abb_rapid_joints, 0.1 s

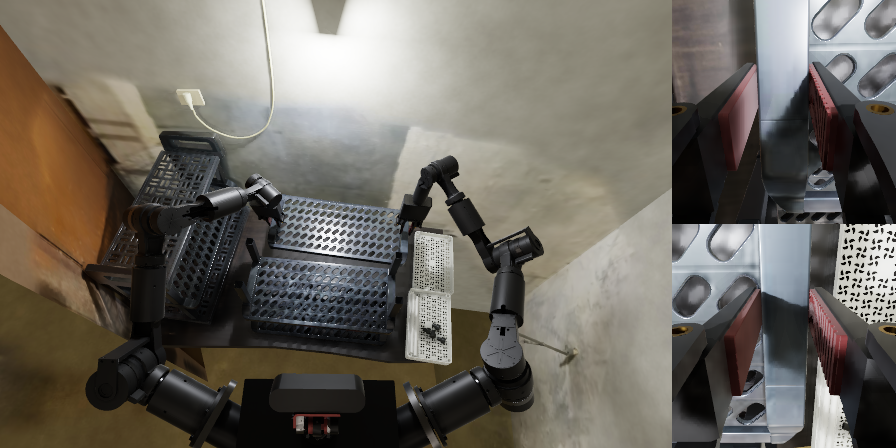R joints -28 50 64 -64 61 106 37, 608 -318 278, 4 0 -100, -13 -99 0, 28. L joints -35 64 56 -71 -141 49 -35, 642 202 268, 21 -3 -98, -14 -99 1, 29. Camera -93 -11 1461, 52 -2 -85, 0 -100 3
T_ROB_R: MoveAbsJ [-28.1,50.0,64.0,-63.7,61.3,105.8,37.4], vmax, fine, tool0;
T_ROB_R: g_MoveTo 28.3;
T_ROB_L: MoveAbsJ [-35.3,63.6,56.5,-71.1,-141.2,48.9,-34.7], vmax, fine, tool0;
T_ROB_L: g_MoveTo 28.5;

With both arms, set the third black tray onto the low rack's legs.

T_ROB_R: MoveAbsJ [-26.2,50.5,64.0,-62.7,60.9,107.1,36.9], vmax, fine, tool0;
T_ROB_R: g_MoveTo 0.0;
T_ROB_L: MoveAbsJ [-37.4,62.5,57.0,-72.7,-141.0,49.6,-35.2], vmax, fine, tool0;
T_ROB_L: g_MoveTo 23.6;
